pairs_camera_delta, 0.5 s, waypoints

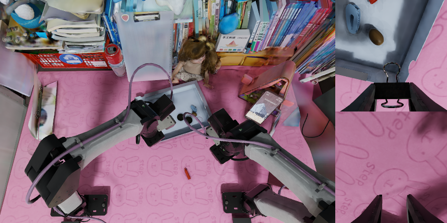R 199 153 732, 1 38 92, 83 -52 20, 25. L -63 94 763, 2 35 94, 57 77 -29, 31. Camera 822, 0 -37 -93

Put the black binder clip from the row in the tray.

R: position x=-81 y=+49 z=+2 rotation rx=+0.9 ry=+2.2 rz=+8.0 grip=-1 | L: position x=+7 y=-128 z=+60 rotation rx=-1.3 ry=-4.7 rz=-8.8 grip=-14
